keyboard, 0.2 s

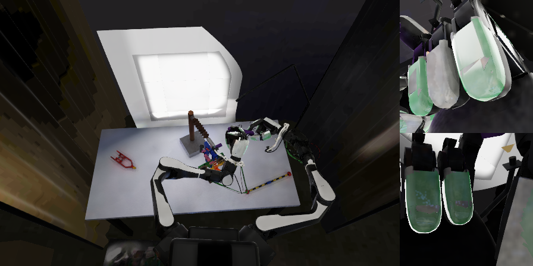R 264 985 665, -95 -28 -16, 19 -11 -98, 29, tips 45 104 74, 49 49 79, 24 79 11, 36 79 -5, 51 78 -21. L 149 926 649, -4 18 98, 45 -87 18, 16, tips 21 -97 66, 22 -52 69, 16 -78 7, 32 -76 -5, 50 -74 -17. Camera 1306, 0 83 56, 100 0 0

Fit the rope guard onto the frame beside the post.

R> r1 x11 thumb 0 -3 -1 index 0 3 -1 L> x16
